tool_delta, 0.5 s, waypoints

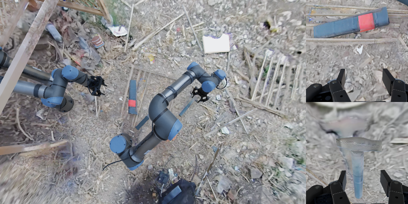R 357 1213 279, -31 88 -35, 75 0 -66, 56. L -353 1071 315, 37 93 -7, -19 0 -98, 61. Camera 1294, 0 98 21, 100 0 0

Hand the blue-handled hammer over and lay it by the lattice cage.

R500499503500500500501 L509506502499500502499
